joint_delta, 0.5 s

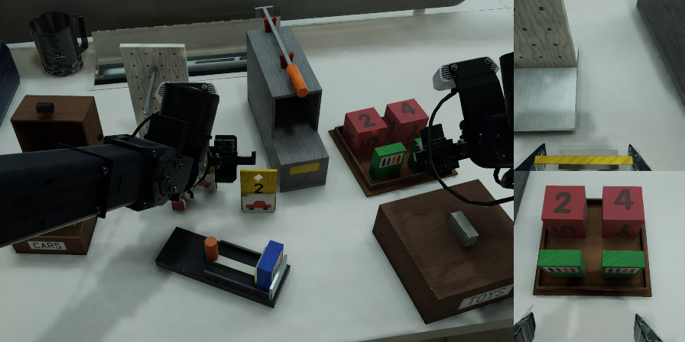R joints 3 85 58 -16 -5 -4, 417 -261 121, 69 12 -71, 17 -99 -1, 59. L joints -32 117 81 -5 -17 -13, 490 64 74, 74 -13 -65, -17 -99 1, 50. Camera -37 54 602, 67 -10 -73, -14 -99 0

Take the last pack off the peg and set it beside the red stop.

R500500500500500500501 L501502495514495496457
